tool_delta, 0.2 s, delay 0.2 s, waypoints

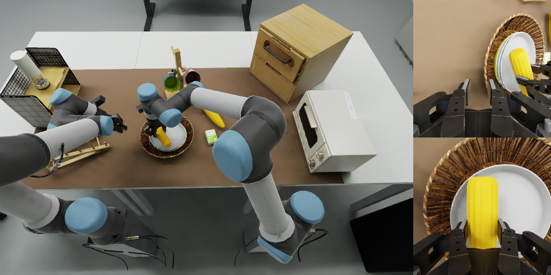R -216 930 595, 0 100 0, 80 0 60, 39. L -391 895 592, 55 83 6, 83 -55 9, 26. Camera 1022, 1 85 52, 100 -1 0

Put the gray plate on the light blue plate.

R498502532500500499466 L500500501501500500501
